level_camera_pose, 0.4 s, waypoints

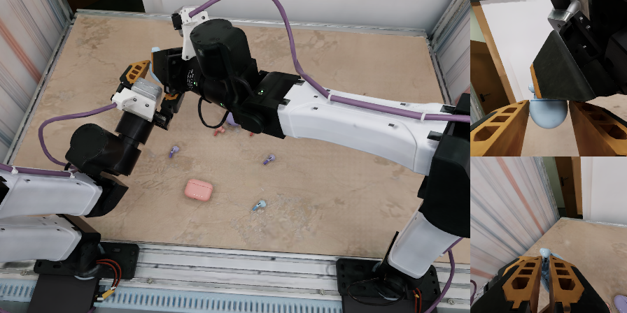R -121 430 439, -70 27 66, 71 39 59, 8. L -126 456 425, 38 -31 87, 92 26 -31, 49. Camera 716, 2 87 48, 100 -2 0
R470608360430527566571539559008 L468614356538469587592526469049

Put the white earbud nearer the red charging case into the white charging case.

R472605359431524569572537559004 L469614356539470587591526468045
